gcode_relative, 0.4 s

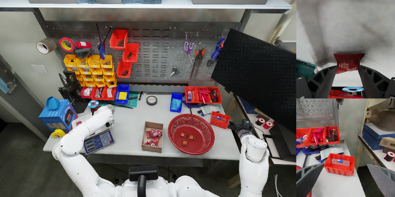R 397 -638 260, 84 -28 -47, -32 -95 0, 77. L 605 329 97, 51 26 -82, -46 89 0, 35. Camera -126 -18 1120, 67 -3 -74, -6 -100 -2

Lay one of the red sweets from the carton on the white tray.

T2 G91 G1 X0.4 Y0.1 Z1.8 A0.0 B0.0 C0.0 S50.1
